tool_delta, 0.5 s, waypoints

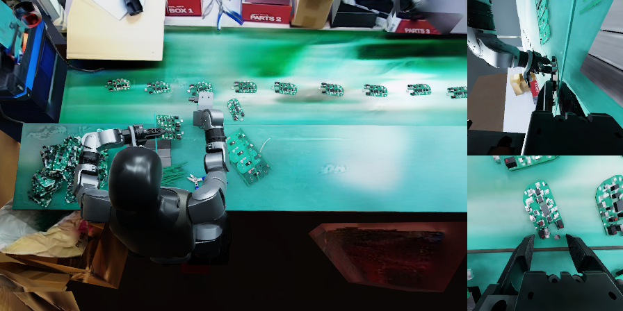R -95 1363 560, 1 93 36, 100 0 -3, 49. L -233 1292 483, 89 37 27, -36 93 -9, 7. Camera 1360, 0 95 30, 100 0 0

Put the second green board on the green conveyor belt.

R502497498499501498501 L500500500500500500493
